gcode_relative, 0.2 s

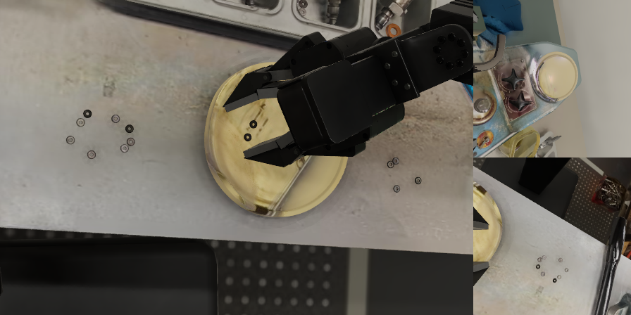R 230 -60 56, -17 40 -90, 92 39 0, 35. L 258 428 308, 75 -33 -57, -41 -91 0, 107. Camera 145 210 699, 8 -37 -93, -3 -93 36

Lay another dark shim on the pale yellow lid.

T1 G91 G1 X0.2 Y0.1 Z-1.4 A-0.1 B0.2 C-0.1 S36.4
